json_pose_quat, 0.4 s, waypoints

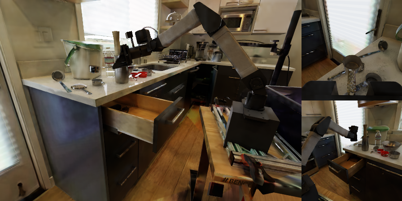R 621 90 111, 71 65 -25, 68 -74 0, 13. Camera 113 647 213, 44 -83 -35, -88 -48 4
{"arm": {"position": [0.621, 0.090, 0.111], "rotation": [0.222, -0.737, -0.287, -0.570], "gripper": 0.013}}

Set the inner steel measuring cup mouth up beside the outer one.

{"arm": {"position": [0.602, 0.095, 0.095], "rotation": [0.297, -0.702, -0.372, -0.530], "gripper": 0.000}}
